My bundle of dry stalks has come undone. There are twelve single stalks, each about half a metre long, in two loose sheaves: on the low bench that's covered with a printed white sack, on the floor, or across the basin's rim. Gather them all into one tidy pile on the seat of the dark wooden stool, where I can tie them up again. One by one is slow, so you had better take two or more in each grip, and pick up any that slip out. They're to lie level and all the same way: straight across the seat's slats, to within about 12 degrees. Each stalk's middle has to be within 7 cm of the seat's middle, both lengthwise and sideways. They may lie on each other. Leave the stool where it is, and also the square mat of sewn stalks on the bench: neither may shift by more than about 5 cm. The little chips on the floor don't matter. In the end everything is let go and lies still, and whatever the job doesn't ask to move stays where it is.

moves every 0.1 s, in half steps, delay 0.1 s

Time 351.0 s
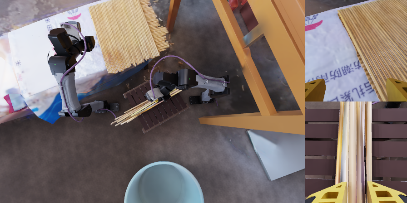C582 R505680277448578465448503586017 L412656360504551586600501495060

R501470503501504509490
R501470503501504509490
R501472503501502509490
R504482502500502506490
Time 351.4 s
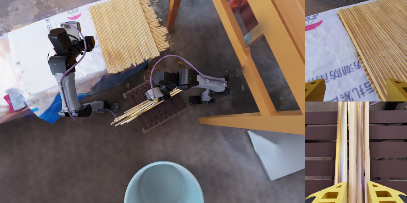C582 R505678278446577466450502586017 L412656360504551586600501495060

R504488502
R504490502
R504490500
R504490500
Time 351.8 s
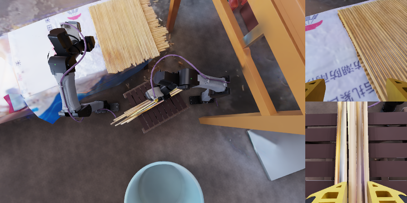C582 R505678278446577467450502587017 L412656361504551586600501495060

R504490500
R504490500
R502492501
hold
hold
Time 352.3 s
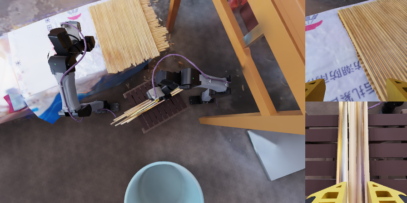C582 R506676278444576467450502587017 L412656361504551586600501495060

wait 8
R502518494
R505536489
R508550486
R504546484
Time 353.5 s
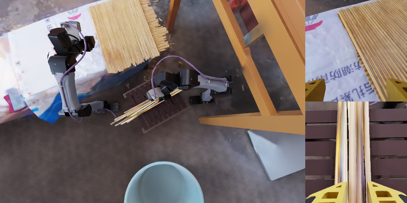C582 R506681278446577467450503587017 L412656361504551586600501495060

R499530487501500507490
R495520491501500509490
R494506493501500509514
R496498494500500506513
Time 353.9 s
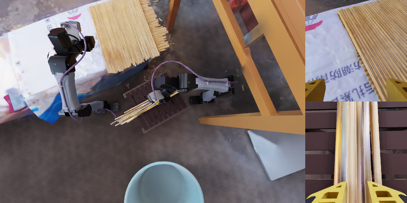C582 R507688276446577466450503587017 L412656361504551586600501495060

R500494496500500504511
R502496494
R504498495
R506500496
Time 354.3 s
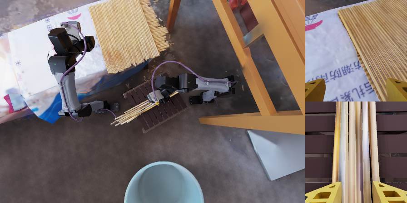C582 R506688276444576467450501587028 L412656361504551586600501495060

R506500496
R505500498
R502484501
R500470504
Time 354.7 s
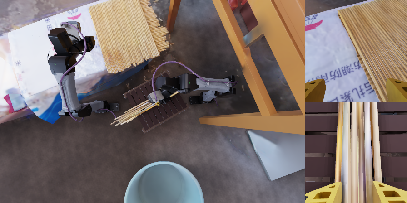C582 R506687276444576466450501586028 L412656361504551586600501495060

R498446514498500504500
R498436525497500503500
R495444548493500501500
R492458566488498497500
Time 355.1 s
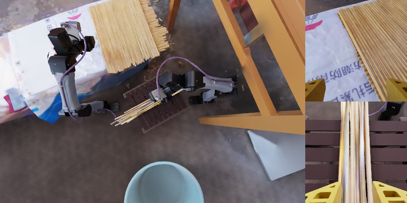C582 R506674277436570467451496587028 L412656361504551586600501495060

R492472570486494498500
R493478564485488500500
R498490547485486500508
R495494537487484501508
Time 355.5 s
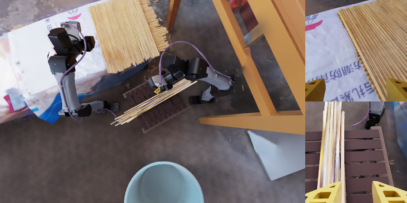C582 R504664291430564468456497590030 L412656361504551586600501495060

R498508516488484497500
R497514503491486496500
R498522495492486492500
R498522495492488492500
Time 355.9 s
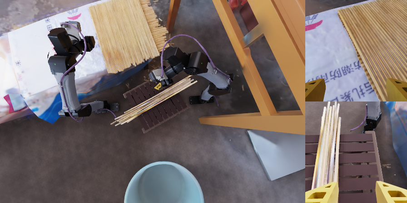C582 R504662294429561465454497589036 L412656361504551586600501495060

R497524497493490491500
R496524498493492491500
R496522500495494491500
R497512501498496495500
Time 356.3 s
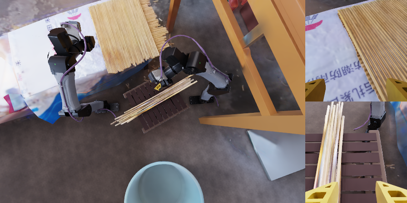C582 R504664294431562461451500587036 L412656361504551586600501495060

hold
R503496499
hold
hold
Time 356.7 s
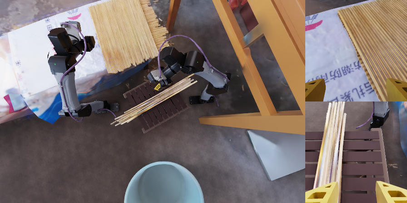C582 R503665294433562459449502586036 L412656361504551586600501495060

hold
hold
hold
hold
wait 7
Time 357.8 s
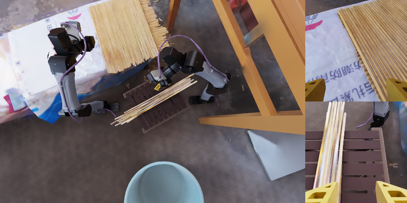C582 R503665294433562459449502586036 L412656361504551586600501495060

done
